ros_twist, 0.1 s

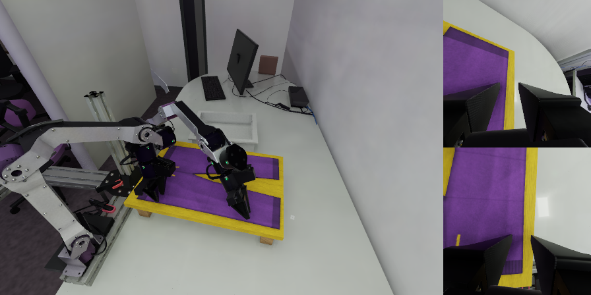R 180 -117 134, 13 -21 -97, -8 -98 20, 35. L 469 -147 140, 51 -45 -74, -8 -88 48, 35. Camera 436 -492 679, -10 76 -64, 99 13 0

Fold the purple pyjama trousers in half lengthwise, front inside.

right_twist: {linear: {x: 0.000, y: 0.000, z: -0.029}, angular: {x: 0.00, y: 0.00, z: 0.00}}
right_gripper: {position: 0.036}
left_twist: {linear: {x: 0.001, y: -0.004, z: -0.024}, angular: {x: 0.00, y: 0.00, z: 0.00}}
left_gripper: {position: 0.036}
